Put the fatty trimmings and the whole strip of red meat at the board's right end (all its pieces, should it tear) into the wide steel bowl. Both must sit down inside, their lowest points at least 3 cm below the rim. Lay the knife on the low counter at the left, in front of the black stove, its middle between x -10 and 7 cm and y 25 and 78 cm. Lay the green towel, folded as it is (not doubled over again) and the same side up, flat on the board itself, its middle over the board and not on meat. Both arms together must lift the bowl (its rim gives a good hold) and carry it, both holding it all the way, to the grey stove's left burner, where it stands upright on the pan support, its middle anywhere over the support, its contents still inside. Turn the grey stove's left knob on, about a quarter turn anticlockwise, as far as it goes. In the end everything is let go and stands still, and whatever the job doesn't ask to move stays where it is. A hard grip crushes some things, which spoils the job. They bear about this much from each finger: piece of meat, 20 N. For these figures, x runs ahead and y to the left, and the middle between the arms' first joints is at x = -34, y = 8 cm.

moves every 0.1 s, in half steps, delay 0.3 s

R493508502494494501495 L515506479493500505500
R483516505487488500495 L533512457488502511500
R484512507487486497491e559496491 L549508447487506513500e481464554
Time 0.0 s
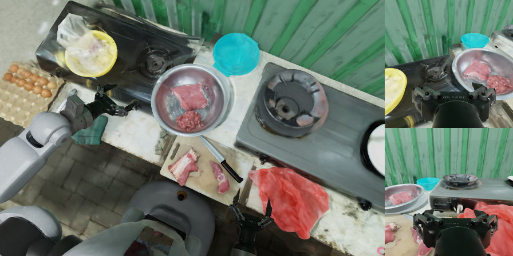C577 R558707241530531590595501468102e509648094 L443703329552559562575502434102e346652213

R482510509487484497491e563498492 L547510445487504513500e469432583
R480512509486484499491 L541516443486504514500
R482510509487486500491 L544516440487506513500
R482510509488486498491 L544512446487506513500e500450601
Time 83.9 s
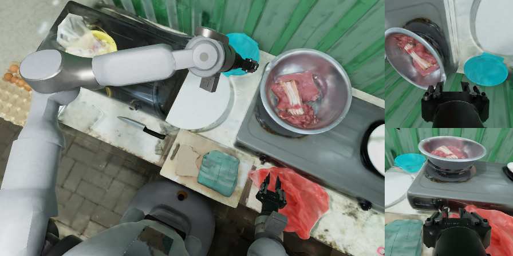C577 R574710255533561572593493463027e606619144 L552677344558575531424538552047e418626305

R489516501
R483520502500498497500
R489516501
R490516500501498498500
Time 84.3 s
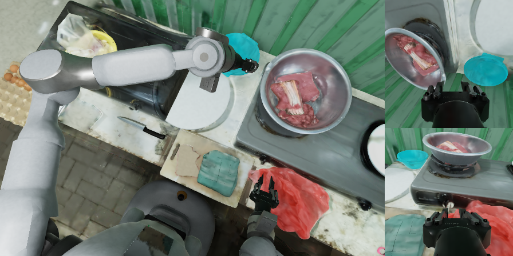C577 R571714254534561572593491464027e607625149 L552677344558575531423537552047e418626305

R492514501
R493516499
R492512501500498497500
R496508499
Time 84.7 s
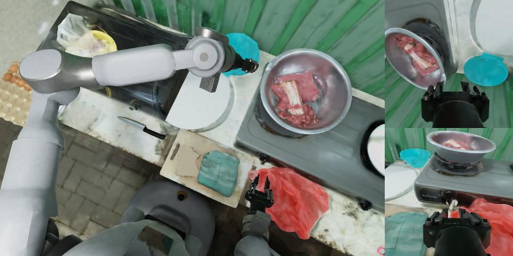C577 R569717255534560573593490465027e607628153 L552677344558575531423538552047e418626305

R499504502
hold
hold
hold
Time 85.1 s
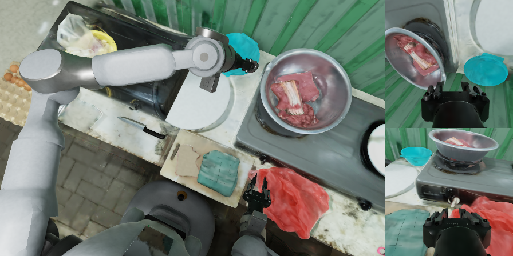C577 R567719254534560573593489466027e608630155 L552677344558575531423538552047e418626306

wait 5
R510512516
R521524535
R526524541
R522522539
R517522532
R516520531
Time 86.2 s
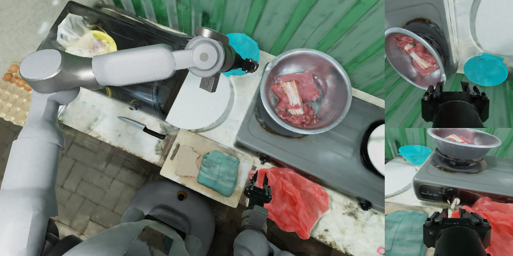C577 R569723258534560572593489466027e608631158 L552677344558575531423538552047e418626306

R510510519502500501494
R505500509503500500494
R502498501501500498488
R500500500500500500488
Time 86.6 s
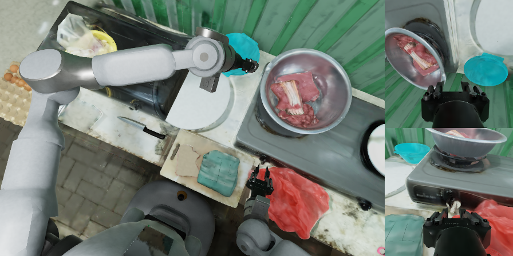C577 R572727264533560573593489466026e608634162 L552677344558575531423538552047e418626306

R498500499500500500489
R500500500500500500492
R501500498500500500492
R501500498500500500495
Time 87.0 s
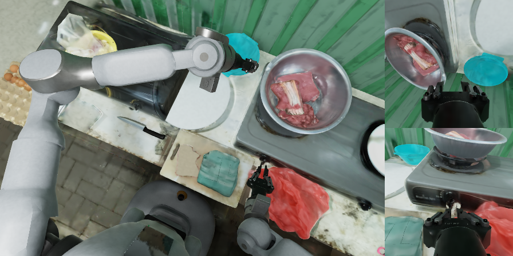C577 R573727265534559573593489466014e608634163 L552677344558575531423538552047e418626306

R501500498500500500495
R501500498494492488504
R501500498492482475500
R501500498490480471500e498506499
